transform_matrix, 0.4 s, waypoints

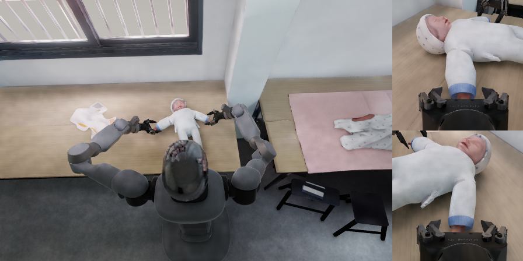R 612 -103 34, 21 71 -67, 96 -28 0, 83. L 544 245 62, 35 -66 -66, -88 -47 0, 83. Camera -182 -37 1406, 46 1 -89, -2 -100 -2
right matrix: 0.183 0.961 0.207 0.612 0.645 -0.276 0.712 -0.103 0.742 0.004 -0.671 0.034; gripper: 0.083
left matrix: 0.312 -0.882 0.352 0.544 -0.587 -0.470 -0.659 0.245 0.747 -0.002 -0.665 0.062; gripper: 0.083

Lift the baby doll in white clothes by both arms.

right matrix: 0.186 0.960 0.210 0.613 0.644 -0.281 0.711 -0.100 0.742 0.003 -0.671 0.029; gripper: 0.063
left matrix: 0.312 -0.881 0.356 0.546 -0.586 -0.473 -0.658 0.244 0.748 -0.003 -0.664 0.059; gripper: 0.063
